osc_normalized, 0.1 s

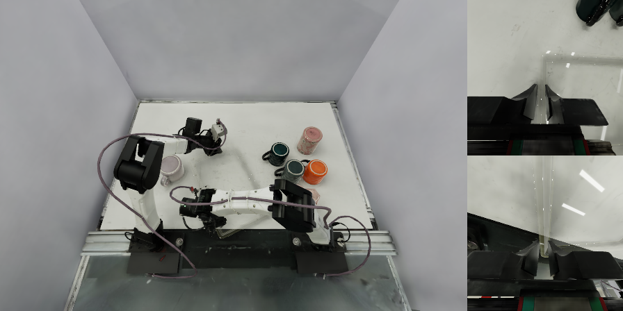R 60 83 34, 14 3 -99, 42 -91 3, 16. L 410 79 44, 33 -74 -59, -90 -43 5, 16. Camera -112 12 858, 51 0 -86, 0 -100 0

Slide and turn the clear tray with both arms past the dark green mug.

[0.057, 0.022, -0.002, 0.000, 0.000, 0.000, 1.00, 0.057, 0.021, -0.003, -0.003, -0.003, 0.002, 1.00]
